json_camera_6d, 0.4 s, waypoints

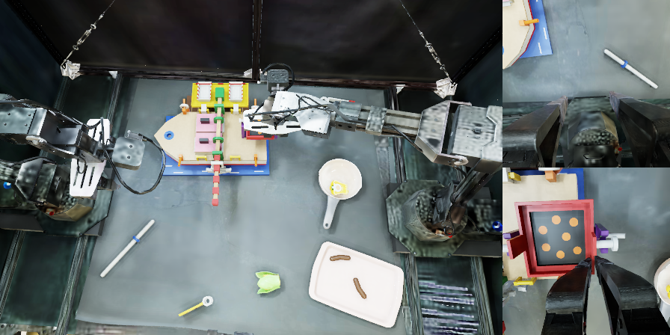R 58 -91 845, -1 9 100, 100 0 1, 3. L -284 14 702, 16 35 92, -6 94 -35, 45. Camera 899, 0 -35 -94
{"right": {"position": [0.058, -0.091, 0.845], "rotation": [-0.003, -0.996, 0.093, 1.000, -0.002, 0.006], "gripper": 0.003}, "left": {"position": [-0.284, 0.014, 0.702], "rotation": [0.985, -0.003, -0.173, -0.059, 0.935, -0.349], "gripper": 0.045}}

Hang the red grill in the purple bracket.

{"right": {"position": [0.058, -0.088, 0.853], "rotation": [-0.004, -0.995, 0.095, 1.000, -0.004, 0.001], "gripper": 0.000}, "left": {"position": [-0.284, 0.014, 0.702], "rotation": [0.985, -0.002, -0.174, -0.059, 0.936, -0.348], "gripper": 0.045}}
